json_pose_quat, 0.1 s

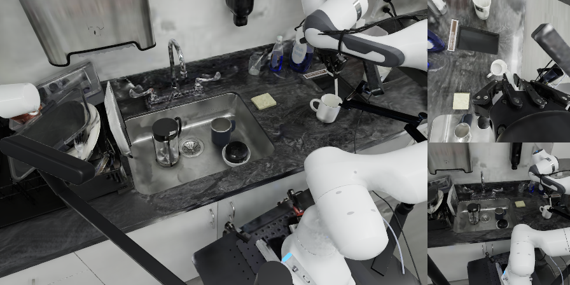R 396 -383 379, -17 -37 -91, -99 4 16, 25. Camera -153 403 997, 57 -32 -75, -49 -87 0
{"arm": {"position": [0.396, -0.383, 0.379], "rotation": [0.195, 0.689, -0.694, 0.074], "gripper": 0.025}}

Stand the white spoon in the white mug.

{"arm": {"position": [0.399, -0.371, 0.330], "rotation": [0.201, 0.692, -0.686, 0.100], "gripper": 0.000}}
